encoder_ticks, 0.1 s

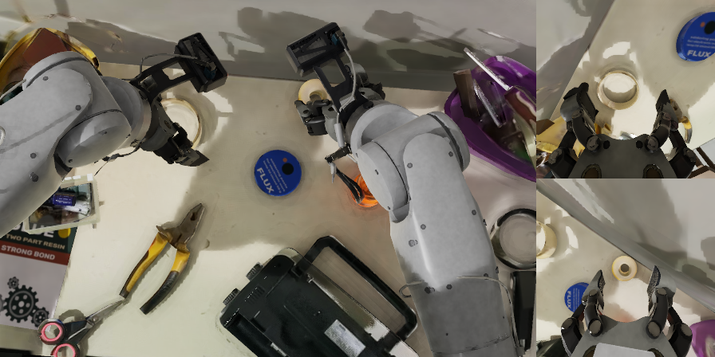R joints -65 -87 70 -80 -82 -12 54, 526 -59 50, 55 35 -76, 53 -85 0, 77. L joints 40 -58 -29 -78 41 -16 -58, 469 137 43, 21 -29 -93, -80 -60 1, 104. Camera 224 3 925, 20 1 -98, 5 -100 0
1311,1059,2848,1143,1114,1906,2662,77,2503,1388,1713,1160,2512,1867,1392,104

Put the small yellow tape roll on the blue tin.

1325,1053,2844,1169,1114,1898,2656,76,2502,1396,1713,1169,2515,1851,1406,104
